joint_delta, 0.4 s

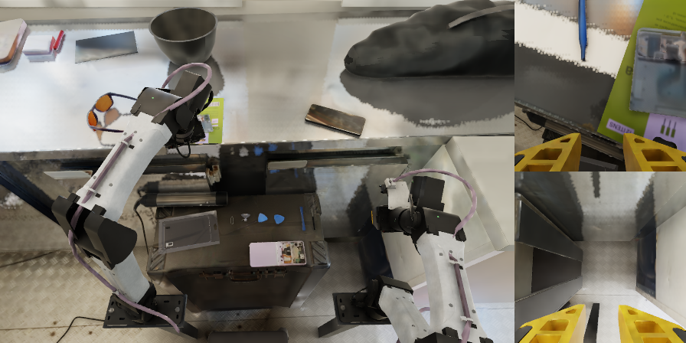R joints -16 49 41 -52 -9 -16, 214 -343 131, 50 2 -86, 4 -100 0, 21. L joints -26 101 113 -79 -25 -43, 380 207 280, 51 24 -83, 39 -92 -3, 27. Camera -126 15 859, 56 -1 -83, -1 -100 1

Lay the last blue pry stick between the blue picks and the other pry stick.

R500500500500500500499 L581500546492540579501
